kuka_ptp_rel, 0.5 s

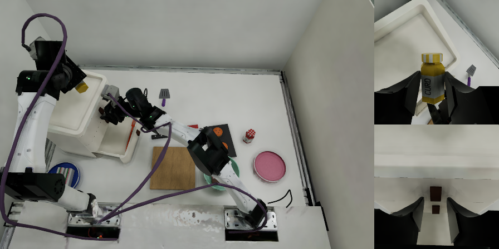R joints 52 141 118 14 -29 -5, 370 287 185, 16 97 -17, 99 -16 0, 37. L joints 1 91 106 -57 -21 -38, 405 353 347, 69 37 -62, 64 -72 28, 40. Camera -89 -42 963, 47 0 -88, 3 -100 2

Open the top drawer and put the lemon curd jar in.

R: PTP_REL {A1 -0.02, A2 0.03, A3 -0.12, A4 0.14, A5 -0.04, A6 0.00}
R: GRIP(38.4)
L: GRIP(28.3)
